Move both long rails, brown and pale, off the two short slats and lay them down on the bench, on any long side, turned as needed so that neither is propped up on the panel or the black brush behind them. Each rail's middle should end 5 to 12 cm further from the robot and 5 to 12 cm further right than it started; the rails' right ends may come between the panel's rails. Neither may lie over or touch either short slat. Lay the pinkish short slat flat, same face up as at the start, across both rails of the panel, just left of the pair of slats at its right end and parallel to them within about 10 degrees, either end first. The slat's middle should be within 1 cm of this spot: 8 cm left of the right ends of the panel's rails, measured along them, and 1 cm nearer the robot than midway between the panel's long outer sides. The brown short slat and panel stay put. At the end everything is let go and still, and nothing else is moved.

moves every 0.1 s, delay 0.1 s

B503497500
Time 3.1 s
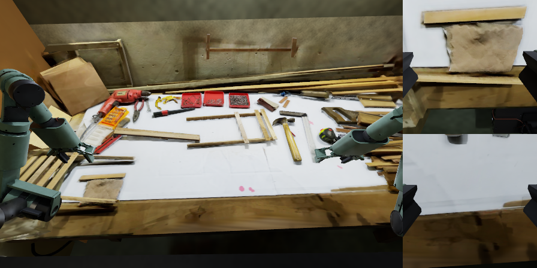C548 R613650349500597524600501495078e629631289 L386647350500600499600500501077e369623307 E500548

R500499502 L497501499 B507493500
R500499502 L497501499 B510490500
R500499502 L498500499 B513487500
R501499502 L498500499 B514487500
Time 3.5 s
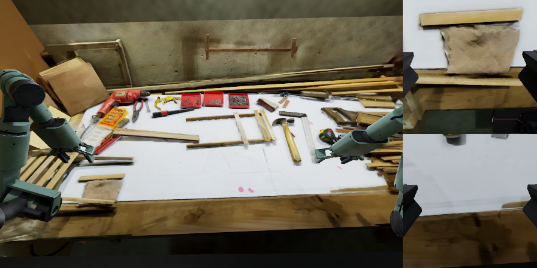C548 R613650350500597524600501495077e630631289 L387647351501600499600499501077e370623307 E500548

R501499502 L498500499 B515486500
B515486500
B515486500
B515486500
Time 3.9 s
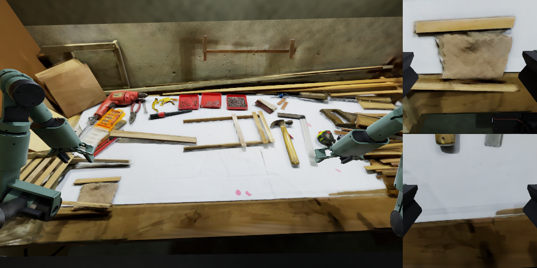C549 R616652349500597524600501496077e634633288 L390650347500600499600500502077e374625304 E500548

B514486500
B514486500
B514486500
B515486500
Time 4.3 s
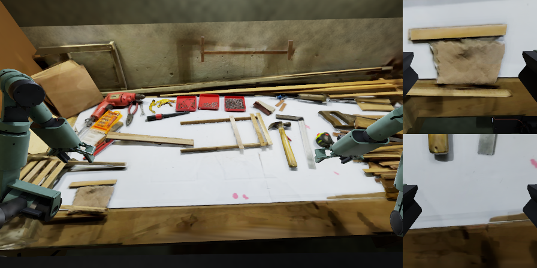C548 R613650350500597524600501496077e630631289 L386648350500600499600500502077e370623306 E500548

B515486500
B515486500
B515487500
B514487500
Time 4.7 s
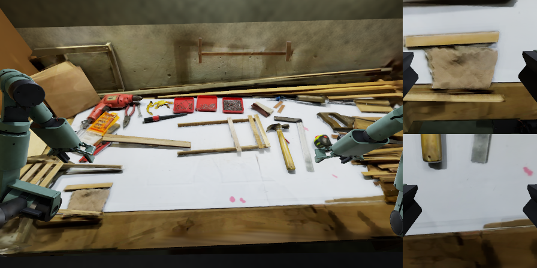C548 R614650349500597524600501496077e631631288 L388648348500600499600500502077e372623304 E500548

B514487500
B514486500
B514486500
B515486500
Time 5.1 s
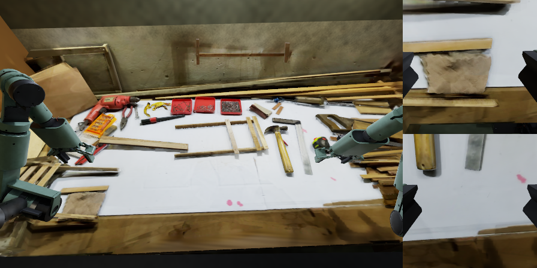C549 R615652346500597524600501495077e632632285 L389649346500600499600500501077e372624302 E500548

B515486500
B515486500
B515486500
B515486500
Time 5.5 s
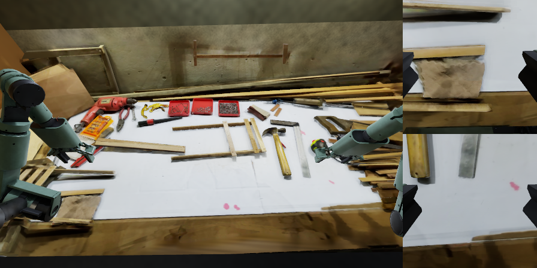C548 R614650350500597524600501496077e631631289 L388647348500600499600500502077e371623304 E500548

B514486500
B514486500
B514486500
B514486500
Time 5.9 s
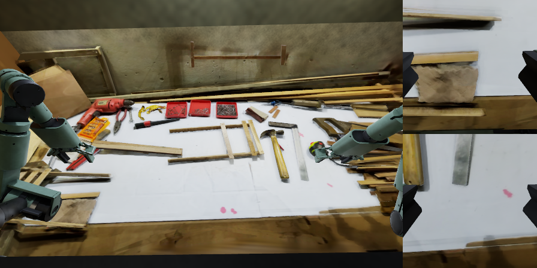C548 R615649352499597524600501497077e633630292 L389647349500600499600500503077e373622305 E500548

B515486500
B515486500
B515487500
B515487500
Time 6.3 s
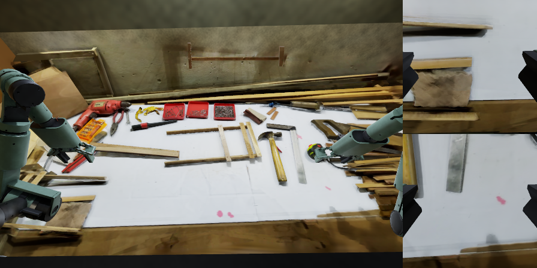C548 R617651349500597524600501496077e634632289 L391649348500600499600500502077e374624304 E500548

B514487500
B514486500
B514486500
B515486500
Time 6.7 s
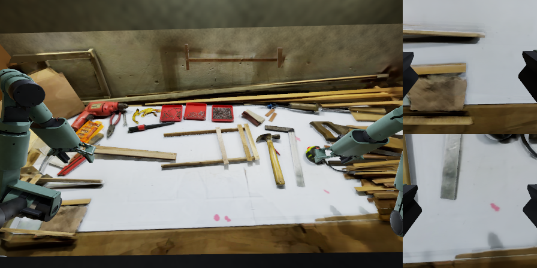C548 R616651349500597524600501496077e634632288 L390649346500600499600500502077e374624303 E500548

B515486500
B515486500
B515486500
B514486500
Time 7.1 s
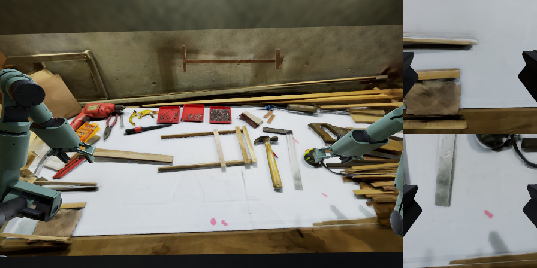C549 R615650348500597524600501495077e632631287 L389648348500600499600500502077e372623304 E500548

B514486500
B514486500
B514486500
B515486500
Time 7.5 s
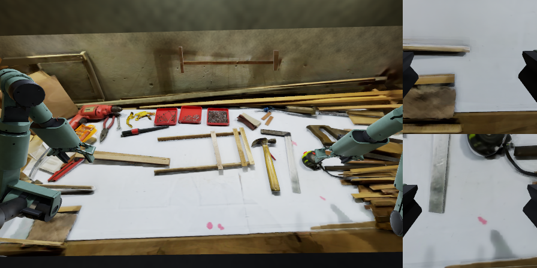C548 R614651351500597524600501496077e632631290 L388648349500600499600500502077e372624305 E500548

B515486500
B515487500
B515487500
B514487500
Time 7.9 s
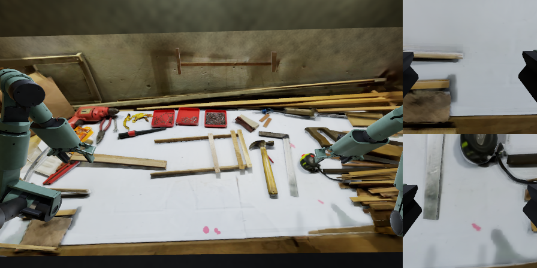C548 R617650351499597524600501496077e635631290 L391648348500600499600500503077e375623305 E500548

B514486500
B514486500
B514486500
B515486500
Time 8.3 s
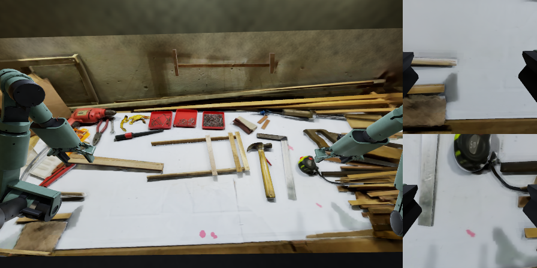C548 R618650351500597524600501495077e635631290 L392648350500600499600500502077e375623307 E500548

B515486500
B515486500
B515486500
B515486500
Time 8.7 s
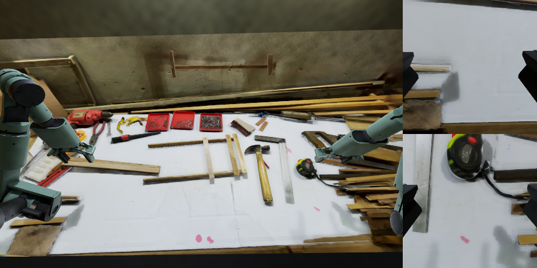C548 R616651347500597524600501495077e632631286 L389648348500600499600500501077e373624304 E500548

B514486500
B514486500
B514486500
B514486500
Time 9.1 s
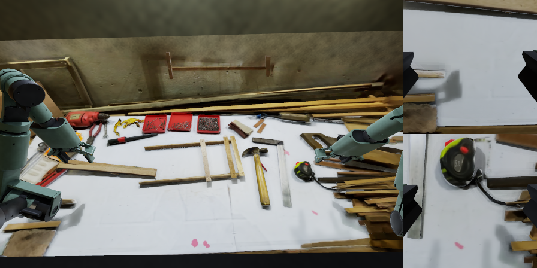C549 R616652351500597524600501495077e633633291 L390649352500600499600500501077e373625309 E500548

B515486500
B515487500
B515487500
B515487500
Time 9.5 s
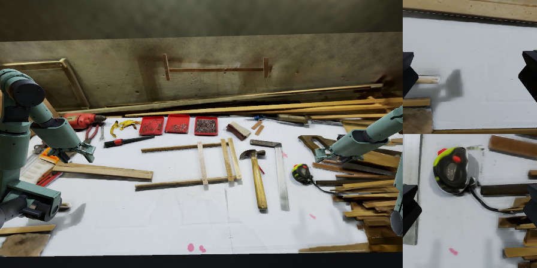C549 R615651349500597524600501496077e633632288 L389648347500600499600500502077e373624303 E500548

B514486500
B514486500
B514486500
B514486500
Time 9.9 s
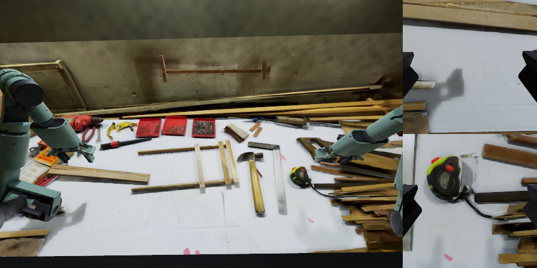C548 R612652353500597524600501496077e629633293 L386649352500600499600500502077e369625308 E500548

B515486500
B515486500
B515486500
B515486500
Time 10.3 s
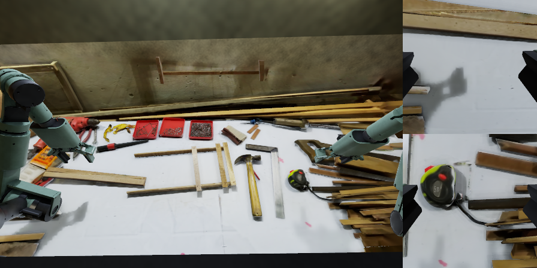C548 R612651347500597524600501495077e629632286 L386648347500600499600500502077e369624303 E500548

B514486500
B514486500
B514486500
B515487500
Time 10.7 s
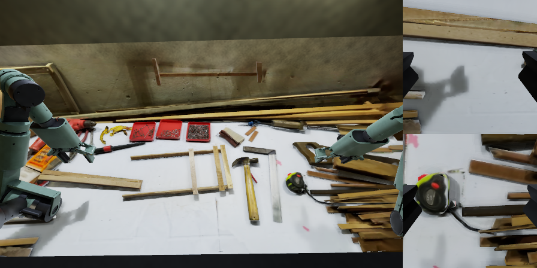C548 R616649348500597524600501495077e633630288 L390647350500600499600500501077e373622306 E500548

B515487500
B515487500
B514486500
B511489500
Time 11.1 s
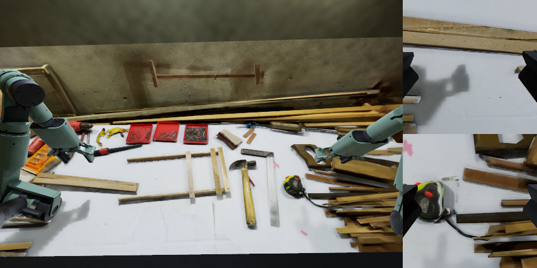C548 R615649349500597524600501496077e633630288 L389646348500600499600500502077e373622304 E500548

B507493500
B504496500
hold
hold
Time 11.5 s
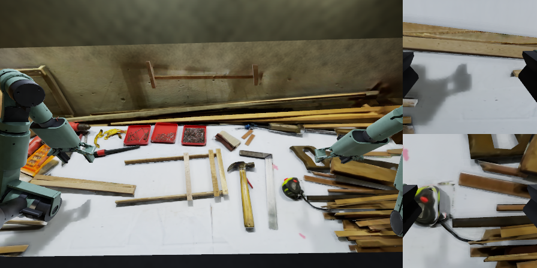C549 R615649350499597524600501497077e633630289 L389646346500600499600500503077e373622302 E504550

hold
E600528
E600528
E558512
E513501
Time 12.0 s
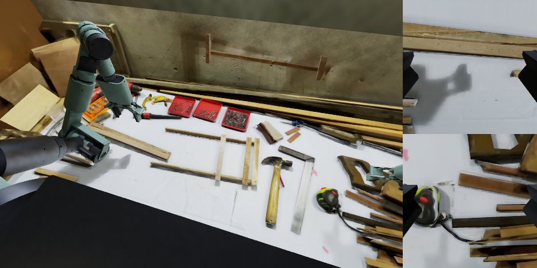C553 R640648309507597523594501465077e638628246 L425645377500600499596500471077e396621340 E518554

hold
hold
L496502500500486500500
L493504500500472500500
L493505500500468500500
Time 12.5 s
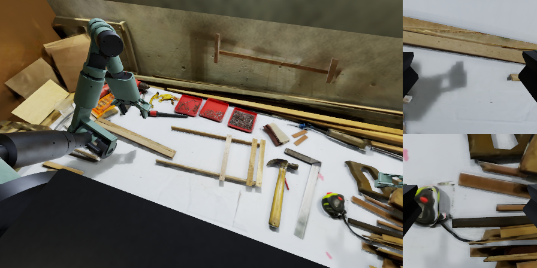C553 R643648302508597523592501461077e638628239 L430645380500600499598500481077e401621344 E520554

L493505500500467500500e501505494
L493504500501468500500e498504494
L492504501501469500500
L492505501500468500500
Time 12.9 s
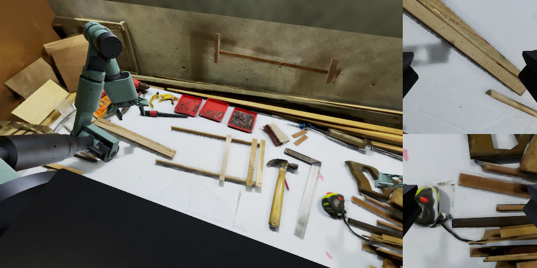C553 R643648302508597523592501461077e638628239 L427647381500600500595500530077e403624341 E520554

L492505500500467500500
L493504500500467500500
L493504500501468500500e504504494
L493504500501468500500e503504494
